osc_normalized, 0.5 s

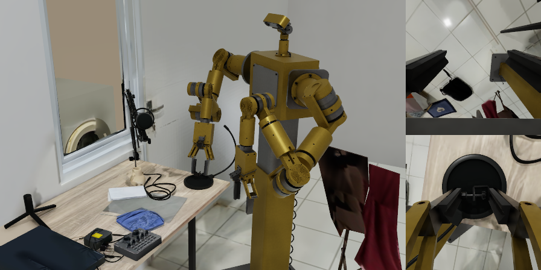R 356 27 47, 21 27 -94, 77 -64 -1, 46. L 354 472 105, 1 -2 -100, -1 -100 2, 91. Camera 947 1674 865, -33 -88 -34, -94 35 0

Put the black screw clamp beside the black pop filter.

[-0.020, 0.021, -0.041, 0.003, -0.005, -0.002, 0.46, 0.000, 0.000, 0.000, 0.000, 0.000, 0.000, -1.00]
